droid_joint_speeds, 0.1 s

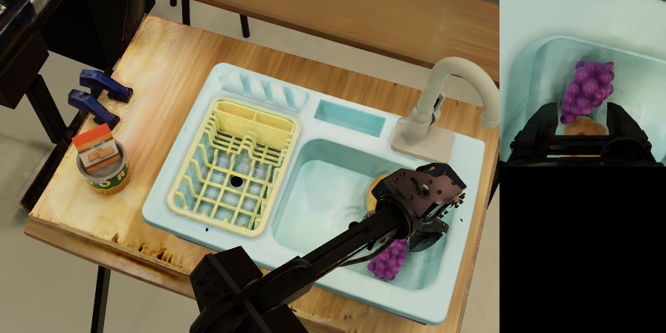R joints -31 35 -25 8 82 -50, 371 -203 25, -3 13 -99, -28 95 14, 50. Camera 20 -152 798, 43 18 -89, 38 -92 0

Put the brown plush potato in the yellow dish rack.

[0.03, 0.04, -0.02, 0.00, -0.04, 0.00, 0.09]
